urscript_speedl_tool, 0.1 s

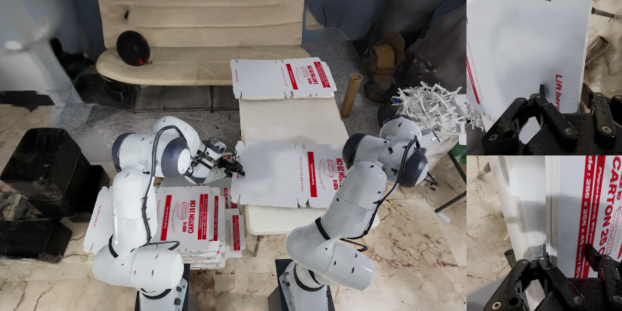R 616 1102 673, -55 83 5, -83 -56 8, 58. L 35 1150 667, 69 72 -7, -72 69 7, 56. Camera 1152, 0 82 57, 100 -1 0

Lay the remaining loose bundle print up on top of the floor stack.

speedl(in_tool([-0.005, 0.014, -0.006, -0.08, -0.01, -0.01]), a=5) # right
rq_move(198) # right
speedl(in_tool([0.003, -0.039, -0.049, -0.08, 0.02, -0.05]), a=5) # left
rq_move(210) # left
